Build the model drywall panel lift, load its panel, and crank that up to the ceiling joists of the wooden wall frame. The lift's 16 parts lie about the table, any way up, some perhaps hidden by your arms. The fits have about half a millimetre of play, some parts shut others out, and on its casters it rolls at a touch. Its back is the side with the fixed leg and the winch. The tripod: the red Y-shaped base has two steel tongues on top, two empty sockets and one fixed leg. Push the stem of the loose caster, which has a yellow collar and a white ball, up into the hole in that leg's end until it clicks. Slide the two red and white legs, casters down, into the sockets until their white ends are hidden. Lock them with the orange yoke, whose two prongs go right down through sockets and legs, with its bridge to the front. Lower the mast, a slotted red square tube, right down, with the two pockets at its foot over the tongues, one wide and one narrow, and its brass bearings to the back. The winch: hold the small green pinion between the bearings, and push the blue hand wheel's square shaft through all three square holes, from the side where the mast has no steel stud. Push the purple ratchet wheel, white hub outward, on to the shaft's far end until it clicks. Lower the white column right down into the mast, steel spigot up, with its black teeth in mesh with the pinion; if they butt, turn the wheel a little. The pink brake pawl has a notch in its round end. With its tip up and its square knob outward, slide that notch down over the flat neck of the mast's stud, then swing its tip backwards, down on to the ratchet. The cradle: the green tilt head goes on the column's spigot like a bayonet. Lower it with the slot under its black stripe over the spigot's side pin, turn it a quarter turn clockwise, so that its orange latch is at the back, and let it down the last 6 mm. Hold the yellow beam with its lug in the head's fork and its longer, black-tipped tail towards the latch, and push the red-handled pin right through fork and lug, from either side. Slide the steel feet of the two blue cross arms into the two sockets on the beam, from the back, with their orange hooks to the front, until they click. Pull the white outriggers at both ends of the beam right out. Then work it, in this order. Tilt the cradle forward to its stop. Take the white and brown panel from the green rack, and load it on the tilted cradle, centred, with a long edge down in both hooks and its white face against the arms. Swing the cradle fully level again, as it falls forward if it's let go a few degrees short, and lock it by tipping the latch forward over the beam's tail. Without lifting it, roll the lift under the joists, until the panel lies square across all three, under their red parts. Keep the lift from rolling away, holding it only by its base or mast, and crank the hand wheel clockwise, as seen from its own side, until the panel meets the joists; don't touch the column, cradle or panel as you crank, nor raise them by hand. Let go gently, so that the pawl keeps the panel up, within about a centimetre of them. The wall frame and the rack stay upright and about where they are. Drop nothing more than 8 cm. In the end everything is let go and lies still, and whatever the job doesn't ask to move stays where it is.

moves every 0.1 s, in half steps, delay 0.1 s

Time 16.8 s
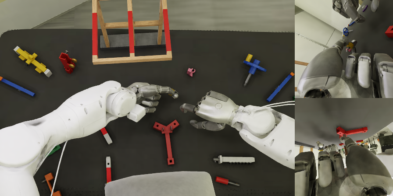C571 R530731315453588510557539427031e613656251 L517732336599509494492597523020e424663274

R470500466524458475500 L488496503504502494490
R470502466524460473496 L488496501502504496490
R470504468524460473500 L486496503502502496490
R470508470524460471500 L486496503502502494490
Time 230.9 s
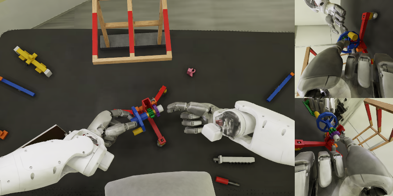C571 R515722319400501507499400500029e609655256 L487722309588545514455570555015e392651250

L500500500500500500514
hold
hold
hold
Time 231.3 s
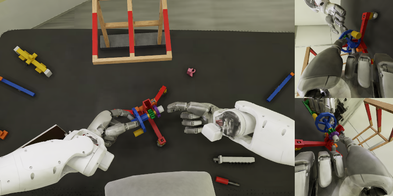C571 R515722319400501508499400500030e609655256 L487722309588545514455570555029e391650250

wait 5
R502500498 L478490497
R506502496504498498500 L458478493
R519506489513490491500 L460480496498500498500
R531508482519484485500 L468486498
R544512475525478478500 L478494497496500496500
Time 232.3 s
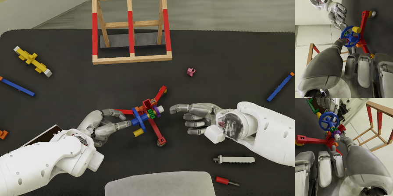C571 R518723317400506503494400493030e611654255 L480718308589544513456571555029e388648244

R552514469532474474500 L486498497496500494500
R554514469534474474500 L488498499496500494500
R556516467534474472500 L490498499496500496500
R556516467534472472500 L490500499496500496500
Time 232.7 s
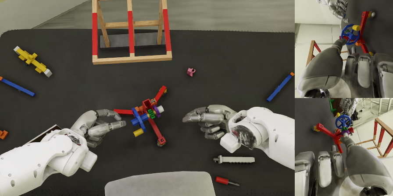C571 R530726310405527487478408467030e615649249 L477717308590541512459574553029e386648240

R556514467534472474500 L490500501496500494500
R556514467534472474500 L490498499496500494500
R556516467534472472500 L490498499496500494500
R556516467534474472500 L490500499496500494500
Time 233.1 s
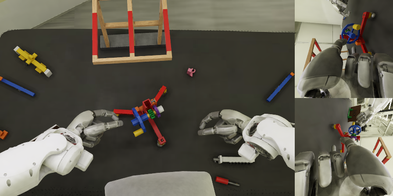C571 R542730303417551478471426439030e620646241 L475717308592538511462577551029e385648238

R556514467536474474500 L490500499496500494500
R556514467534472474500 L490500499496500494500
R556516467534472472500 L490500499496502496500
R554516467534474472500 L490498499496502496500
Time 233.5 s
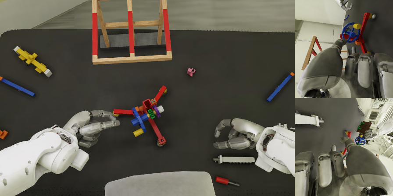C571 R554733296435573478474452416030e625644231 L472717308594534509466580549029e384648236

R556514467534474474500 L490498499496500494500
R556514467534474474500 L490498499496500494500
R556516467534474472500 L490500499496500494500
R554516467534472474500 L490500501496500494500
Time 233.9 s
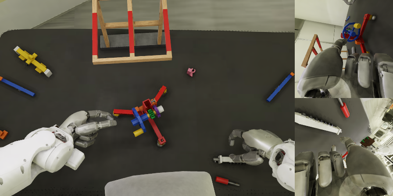C571 R566737288457589489486481403030e628646216 L470716307595530508470583547029e383647234

R556516467534474474500 L490500499496500494500
R531510480519486485500 L496498500
R506502494 L500500500
hold
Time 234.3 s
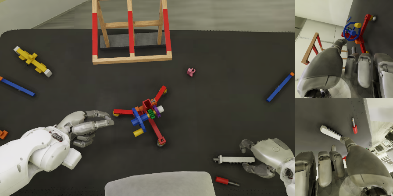C571 R575739283471596500499500400030e629649204 L469716308596527508473585546029e383647233

hold
hold
R458500499
R418500499500502500500
R448502497
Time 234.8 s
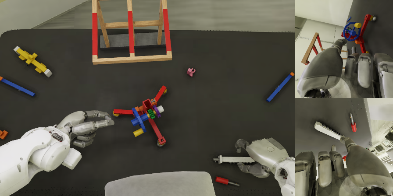C571 R568739284471596501499500400030e629648207 L469716308596527507473585546029e383647233

R488502497
hold
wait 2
R498508500
R494516500
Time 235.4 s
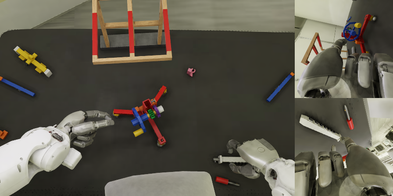C571 R564739283471596500499500400030e629648212 L469716308596527507473585546029e383647233

R494516500
R496516500
R496514500
R496510500
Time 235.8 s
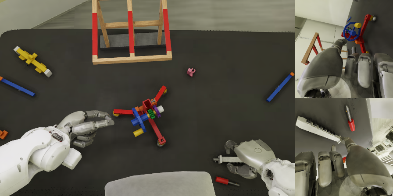C571 R563743283471596501499500400030e628647218 L469716308596527507473585546029e383647233

R496510500
R496510500
R498510500
R498508500
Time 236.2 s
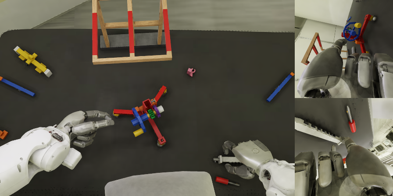C571 R562745283471596501499500400030e628647221 L469716308596527507473585546029e383647233

R498508500
R498508500500502498500
R498508500
R496506500
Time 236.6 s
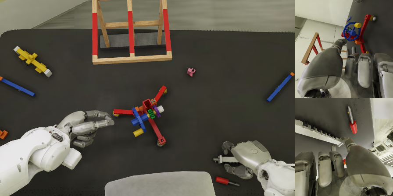C571 R562747283472596501498500400030e627647223 L469716308596527507473585546029e383647233

R498506500
R498506500
R498506500
R498506500
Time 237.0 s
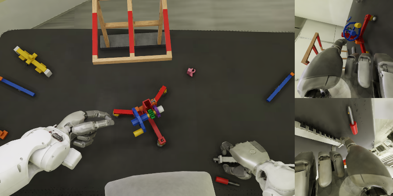C571 R561748283472596501498500400030e627647225 L469716308596527507473585546029e383647233

R498508500
R498506500
R500504500500500500491
R500502500500500500491
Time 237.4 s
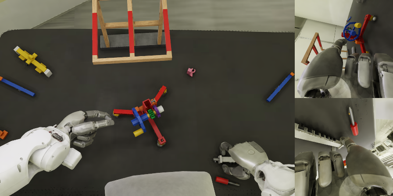C571 R561749283472596501498500400029e626648227 L469716308596527507473585546029e383647233

R500500500500500500493
hold
R500502500
hold
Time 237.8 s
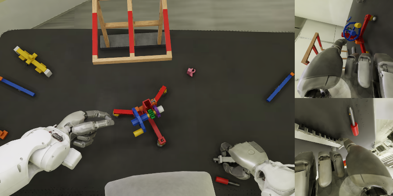C571 R561749283472596501498500400019e626648227 L469716308596527507473585546029e383647233

R500502500500500500482
R500500500500500500482
R500500500500500500490
R500500500500500500490
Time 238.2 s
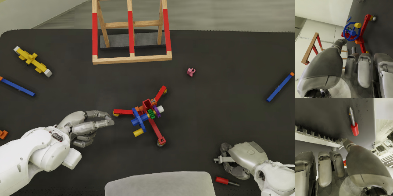C571 R561750283472596501498500400013e626648227 L469716308596527507473585546029e383647233

R500500500500500500490
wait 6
R498478502500500502490 L502498498504502502500
R494454502498498504490 L504494498508506504500
R488454507496498508490 L514488497520514507500
R481462511495498512490 L522482493527520512500
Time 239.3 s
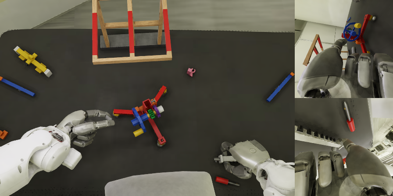C571 R560745283470596500499499400013e627647223 L469716307596528506472583549029e383647233

R473472510495496516490 L529478492535524514500
R469478512493494520490 L532476494541526517500
R467480514493494520490 L533476492541528519500
R467480512493494520490 L533476492541530517500
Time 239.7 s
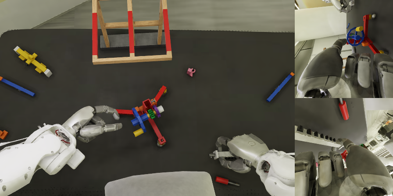C571 R554738286458590493502494400013e627646224 L476711306592540497476560576029e384647235

R467480512491494519490 L535478492541528517500
R469480512491494517490 L535480492541528519500
R467480512493494518490 L533480492543530519500
R467480512493494520490 L533482492543530517500
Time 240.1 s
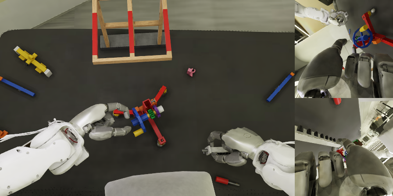C571 R547733289445583486507488401013e626645230 L483706304584554493489529595029e385646238

R467480512491494519490 L535486490541528517505
R467482510491494517490 L535488490541528517505
R467482510493494518490 L533490492541528517500
R467480512493494520490 L533492492541528519500
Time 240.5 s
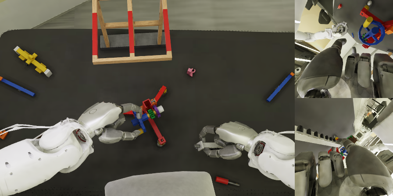C571 R540729292435573479513483402013e623646236 L490703302574567495510497599033e387645243

R467480512491494519490 L533494492541530519500
R467480510491494519490 L535496492541530517500
R467480510493494520490 L535500492541528517500
R467482510493494520490 L533502492541528519500
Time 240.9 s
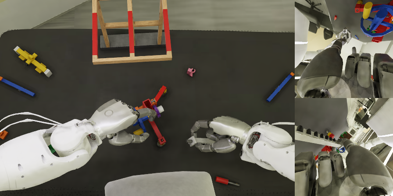C571 R533724295426561472520480404013e620647242 L498702301564577502534469589033e391643249

R467482510491492519490 L533502492543528519500
R467480512491492517490 L533504492543528517500
R467480512493494518490e487524517 L533506492541530517500
R467480510493494520490e487530513 L535506492541530519500
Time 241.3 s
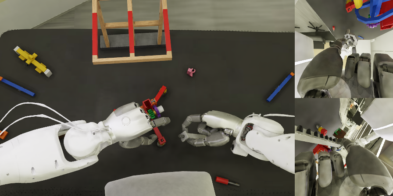C571 R526720297420547464528477407013e616650248 L505703299555582516557450565033e395641256

R467480510491494519490 L535508492541528517500
R467482510491494519490 L533510492541528517500e524500526
R482490505495498512490 L518504495523516509500e513504513
R494498500 L504500500
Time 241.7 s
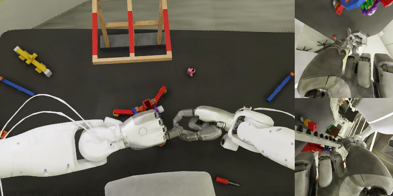C571 R520716300415534459534476409013e613654252 L512704297549582529574443536033e401640261

hold
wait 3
L504506502
L508514504
L508514504
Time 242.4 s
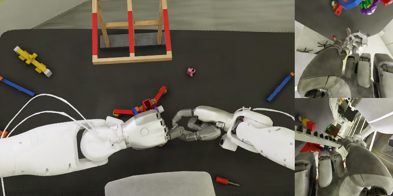C571 R519716300415533459534476409013e613655252 L512705298549582530574443535033e402640262

L506512504
L506512504500500502500
L506510502
L506508502
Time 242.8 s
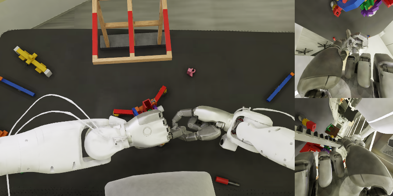C571 R519716300415533459534476409013e613655252 L514708299548582530575443535033e404642264

L504508502
L504508502
L504508502
L504506502
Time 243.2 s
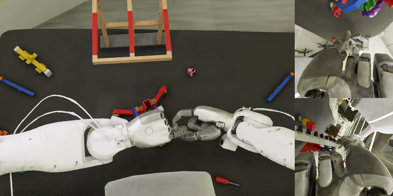C571 R519716300415533459534476409013e613655252 L515710299548582530575444535033e405642265

L504506502
L504506502
L502506502
L504506502
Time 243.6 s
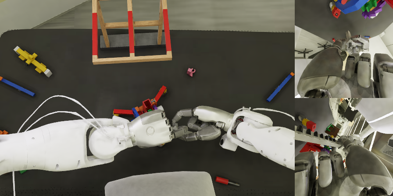C571 R519716300415533459534476409013e613655252 L515711300548582530575444535033e406643266

L504506502
L504506502
L504506502
L504506502e510494507
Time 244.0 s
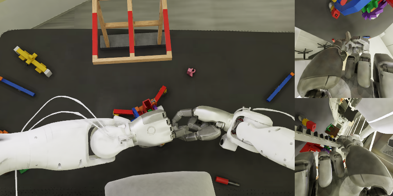C571 R519716300415533459534476409013e613655252 L516713300548582530575444535033e407644267

L502504502e508492506
L502500502500500502486
L500500500500500500486
L500500500500500500495
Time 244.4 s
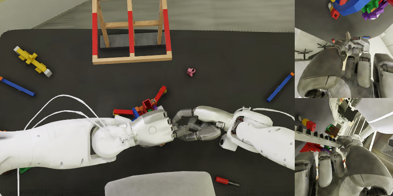C571 R519716300415533459534476409013e613655252 L517713300548583530575444535028e408643268

hold
hold
hold
L500500500500500500479
L500500500500500500479
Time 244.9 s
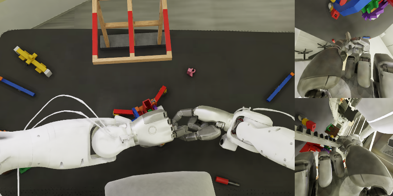C571 R519716300415533459534476409013e613655252 L517713300548583530575444535023e408643268

L500500500500500500481
L500500500500500500481
L500500500500500500481
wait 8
R500500500500500500518
R500500500500500500518
R500500500500500500512
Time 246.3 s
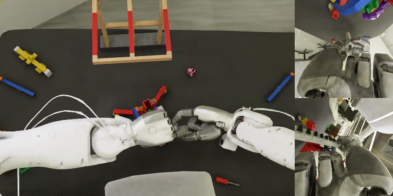C571 R519716300415533459534476409019e613655252 L517713300548583530575444535022e408643268

hold
hold
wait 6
R506498502
R512496505
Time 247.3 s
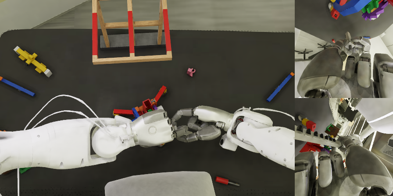C571 R520716300415533459534476409025e613654252 L517713300548583530575444535022e408643268

R514494507
R512494507
R510496507e509516485
R510496505e511520483
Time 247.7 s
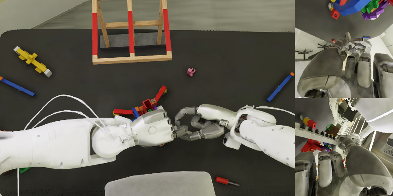C571 R522715301415533459535476409025e614654251 L517713300548583530575444535022e408643268

R508500502
R506498504
R506498502
R508498502
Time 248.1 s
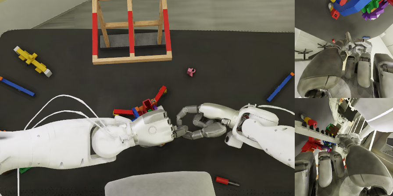C571 R523714302415533459534476409025e615656249 L517713300548583530575444535022e408643268

R508496504e505514488
R506496504e507516486
R508500502
R508498504
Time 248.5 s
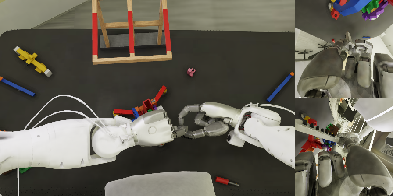C571 R525714302415533459534476409025e616658247 L517713300548583530575444535022e408643268

R506498504
R506498502
R508496502e505512488
R508496504e505514488
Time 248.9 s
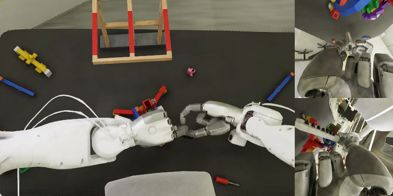C571 R526713303415533459534476409025e616658247 L517713300548583530575444535022e408643268

R506502502
hold
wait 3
R506484526499510510500 L482464503495494518490
R511470553497520520500 L463430508490490533490
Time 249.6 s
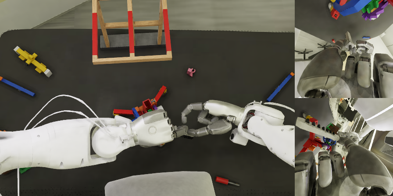C571 R527712305414532460533476409025e616660245 L516712301545584529577447536022e408641267

R500466564493522522500 L463418514492490534490
R490464568487520521500 L469418516494490532490
R482462567483518523500e481530515 L472420526496492530490
R478460565483516523500e479534515 L474424534498496528490
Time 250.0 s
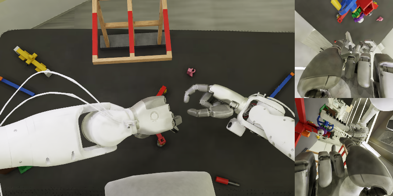C571 R527704319405514473522474406025e614662248 L508695304520594526584470545022e406627263

R479462557481518523500 L469440546500502528490
R477460551481520523500 L463452556500504530490
R481466545481524523500 L458474562498500528490
R483468541478526525500 L454490563498496526490
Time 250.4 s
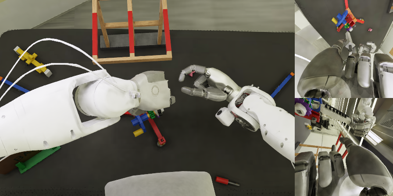C571 R523697330401496485515465408025e611667250 L502683313501597526588487545022e409618261

R491484521487514513500 L474498534499496516490
R498498504e498512496 L496500508
Re498510496
hold
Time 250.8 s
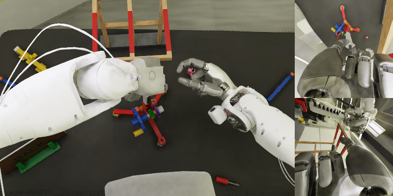C571 R521693335401485497509458410025e610670250 L496682321490596525588497547022e413615263

hold
hold
hold
hold
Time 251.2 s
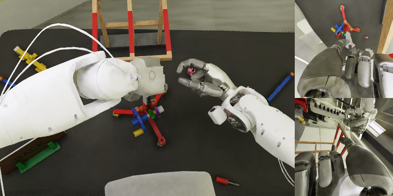C571 R521693335401485497509457410025e610670250 L496682321490596525588497547022e413615263

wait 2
L500504500500504500490
L502506500500506500490
L502506500500506500490
L502506500500506500490
L502506502
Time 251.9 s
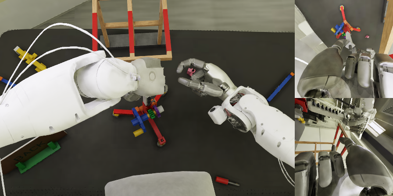C571 R521693335401485497509458410025e610670250 L496683321490596525590498543022e413615263

L502506502500504500490
L502506500
L500506500
hold
